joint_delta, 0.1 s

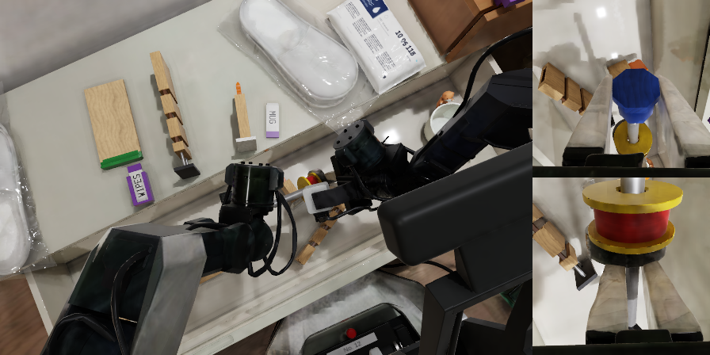R joints 39 124 -60 -27 -13 -65, 333 -47 -20, 31 28 -91, 95 -7 30, 14. L joints -37 109 -59 -5 28 -109, 331 130 31, 28 -2 -96, 95 -12 28, 34. Camera 251 119 762, 17 -7 -98, -40 -92 0

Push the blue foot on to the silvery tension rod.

R500500500500500500486 L495509487508499499466
